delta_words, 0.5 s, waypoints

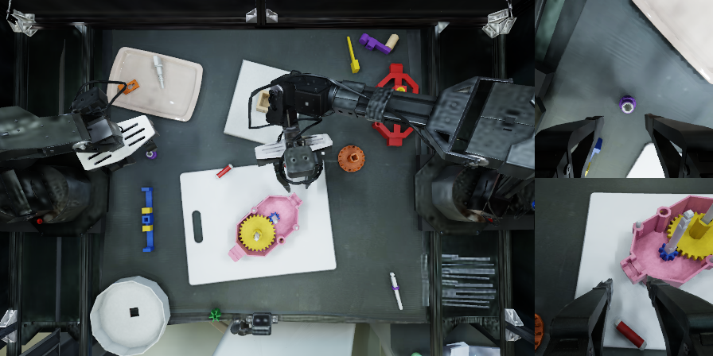R 72 613 1, 16 57 -80, -98 3 -18, 32. L -283 642 75, 0 100 0, 87 0 49, 45. Camera 701, 1 100 3, 100 -1 0

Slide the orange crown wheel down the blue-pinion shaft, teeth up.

R right 143 down 9 away 86 tipaway 31 cw 5 tipleft 5 open 6 L right 0 tipaway 0 open 1
